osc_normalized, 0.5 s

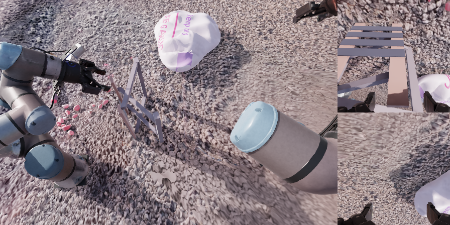R 374 -533 425, 49 2 -87, 1 100 3, 88. L 275 236 299, 18 -68 -71, 97 25 0, 77. Camera -188 24 894, 45 -3 -89, -10 -100 -2

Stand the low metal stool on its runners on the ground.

[0.000, 0.000, 0.000, 0.000, 0.000, 0.000, -1.00, 0.009, -0.052, -0.066, 0.000, -0.012, -0.013, -0.77]
